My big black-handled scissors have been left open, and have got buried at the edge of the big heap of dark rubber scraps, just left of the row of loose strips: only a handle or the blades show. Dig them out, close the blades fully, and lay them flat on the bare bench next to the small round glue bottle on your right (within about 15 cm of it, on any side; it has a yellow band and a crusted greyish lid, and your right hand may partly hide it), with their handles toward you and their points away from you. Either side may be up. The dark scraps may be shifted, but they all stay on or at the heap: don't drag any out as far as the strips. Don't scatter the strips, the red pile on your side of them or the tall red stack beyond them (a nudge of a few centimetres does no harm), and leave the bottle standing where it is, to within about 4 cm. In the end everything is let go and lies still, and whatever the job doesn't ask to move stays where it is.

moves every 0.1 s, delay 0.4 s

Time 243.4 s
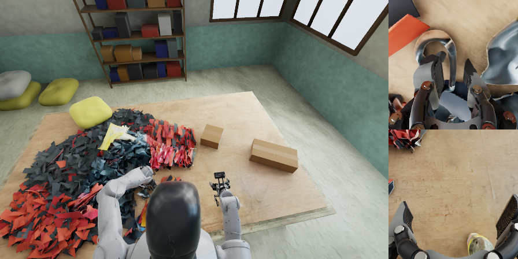C548 R549779379489557582599500513121e559774256 L419828384500600500428500430023e399710331

L500500500
hold
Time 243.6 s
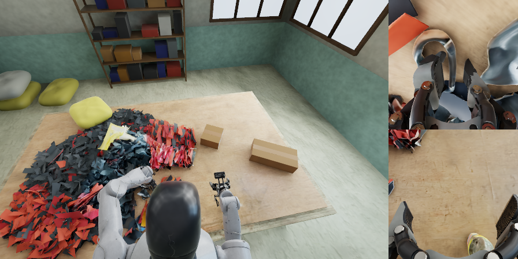C548 R549779379489557582599500513121e559774256 L418829384500600500428500430023e400710331

hold
L500501499500500500478
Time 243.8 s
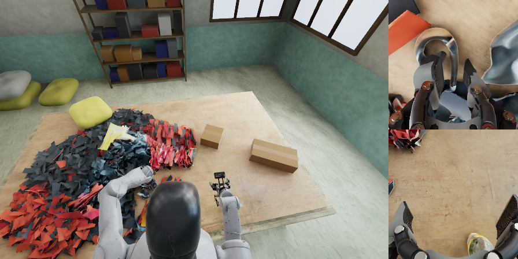C548 R549779379489557582599500513121e559774256 L418829385500600500428500430023e401710331

L500501499500500500478
L500501499500500500489
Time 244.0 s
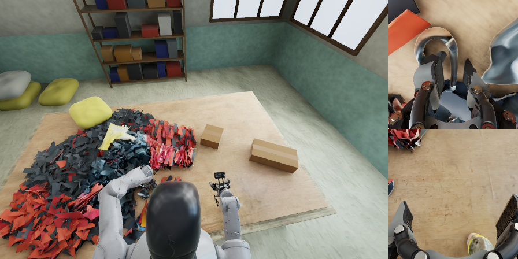C548 R549779379489557582599500513121e559774256 L418829385500600500428500430023e401710331

L501501499501500500490
L501501499501500500491
